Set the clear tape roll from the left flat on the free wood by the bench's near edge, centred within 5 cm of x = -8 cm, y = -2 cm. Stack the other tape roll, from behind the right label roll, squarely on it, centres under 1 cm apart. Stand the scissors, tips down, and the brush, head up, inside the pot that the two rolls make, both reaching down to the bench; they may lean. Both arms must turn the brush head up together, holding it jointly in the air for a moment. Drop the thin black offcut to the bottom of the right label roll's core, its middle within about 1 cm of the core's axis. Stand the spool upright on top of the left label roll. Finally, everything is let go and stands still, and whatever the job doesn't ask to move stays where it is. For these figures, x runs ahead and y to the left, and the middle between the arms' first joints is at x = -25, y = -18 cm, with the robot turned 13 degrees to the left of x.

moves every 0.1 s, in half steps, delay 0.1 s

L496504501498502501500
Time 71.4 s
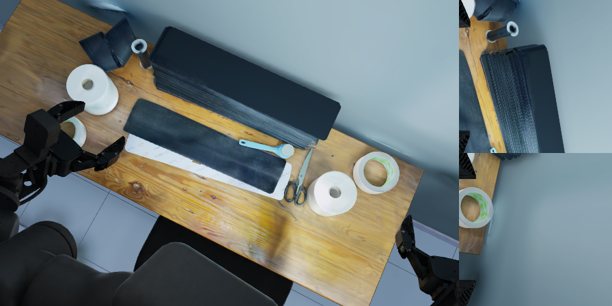C579 R601721262517559579598501479105e540709157 L435722311551560562577502436105e384678192

L492506503499504503500
L475520508496510508500e449470530
L460530513496518512500e431460546
L446542516491522518500
L442546517489522518500
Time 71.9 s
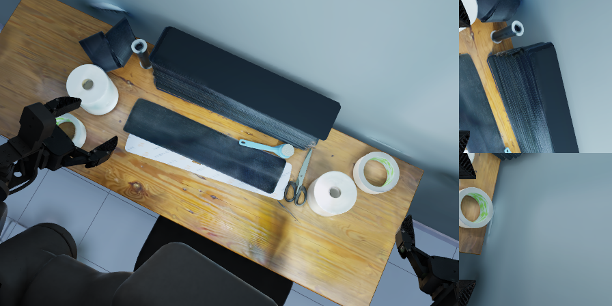C579 R601721262517559579598501479105e540709157 L430726313553565555570504429105e376674198

L441544520490524520492
L441544518490524522492
L442544517491522524483
L442544515489522525486
L442544515487524525479
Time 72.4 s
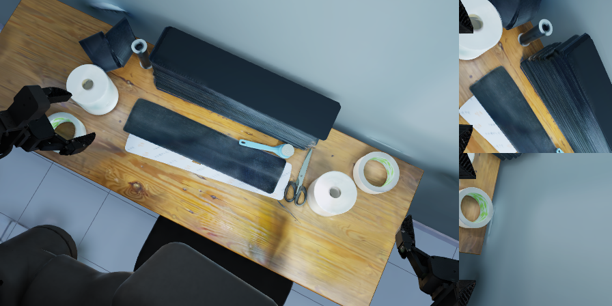C579 R601721262517559579598501479105e540709157 L414738317548580536550508414090e364667216

L441544518488522527484
L442544517488522527477
L446544514488524527484
L444546516488522527478
L446548516487522525484
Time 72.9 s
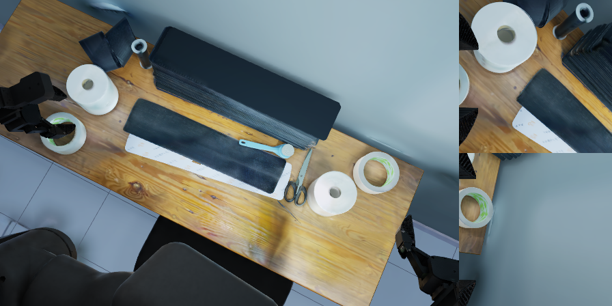C579 R601721262517559579598501479105e540709157 L401748322534592520531509405063e358660232

L452546514488520521484
L458542512489518518490
L467538509491516518493
L473532509492514515500
L486520503496508508500
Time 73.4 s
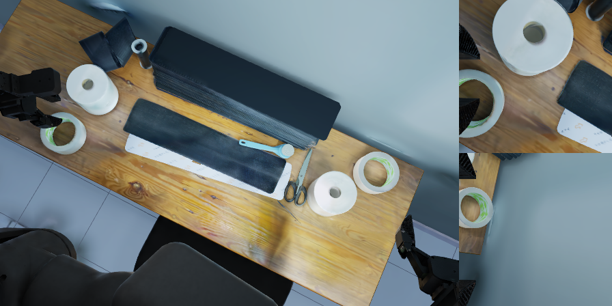C579 R601721262517559579598501479105e540709157 L390759326519598507513504401044e357655249

L488518502496506508500
L488520502496508508500
L491514503497506505500
L492514501497504505500
L492514503498506507500
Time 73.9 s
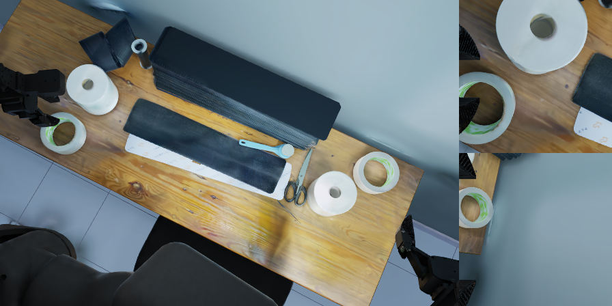C579 R601721262517559579598501479105e540709157 L388762327514599504508503400043e358654255

L494512502497506505500
L496510501497504503500
L496510501497504503500
L499508503
L499508503499504504500
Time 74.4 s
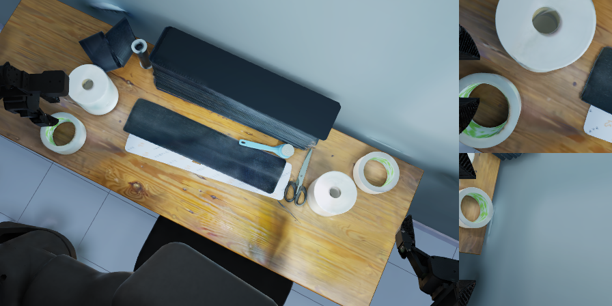C579 R601721262517559579598501479105e540709157 L387765327511599501504501400043e359653259

L498510501497504505500
L498506501
L497504499
hold
hold
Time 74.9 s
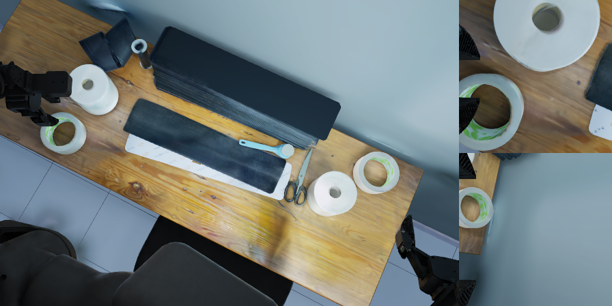C579 R601721262517559579598501479105e540709157 L386766327508600500502500400043e359653259

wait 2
L501498478
L503496457
L502496436
L504494429
L505498427
L503500427
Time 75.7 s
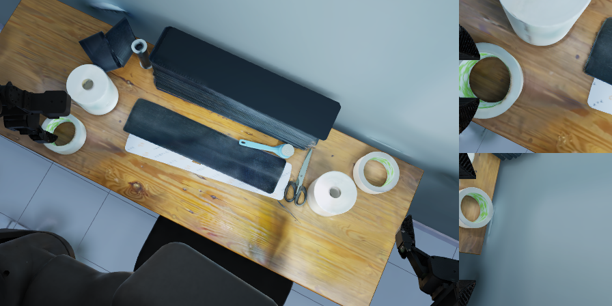C579 R601721262517559579598501479105e540709157 L387765315508600500502500400043e357653250

L504520448
L503540465
L504550480
L503550491
L506544498
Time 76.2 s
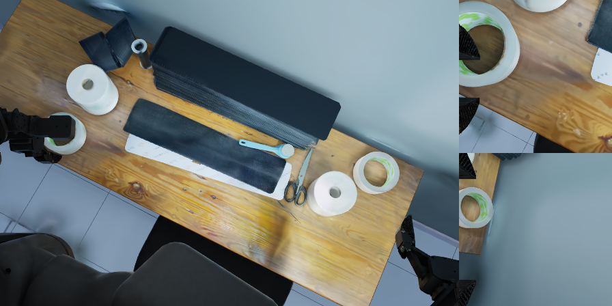C579 R601721262517559579598501479105e540709157 L388773305508600500502500400043e357654245

L504538499
L502524499
L501514497
L502506499500500500460
L500504500500500500460
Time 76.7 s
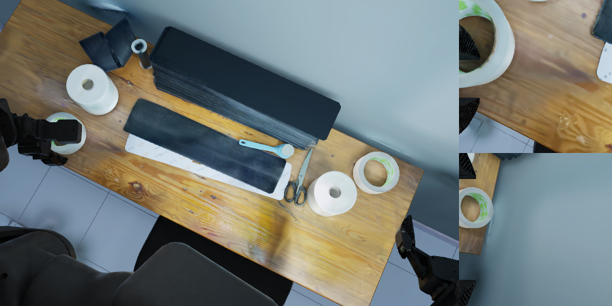C579 R601721262517559579598501479105e540709157 L389780305508600500502500400033e358656251

L501502502500500500468
L501502497500500500484
L501494497500500500484
L501486496500500500484
L499462498
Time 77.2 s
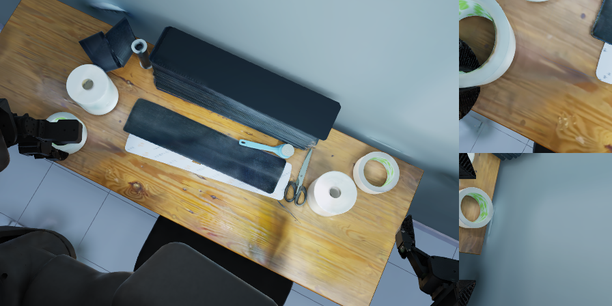C579 R601721262517559579598501479105e540709157 L389779305508600500502500400017e358656250

L499444503
L500450506
L499462504
L498480501
L498492501
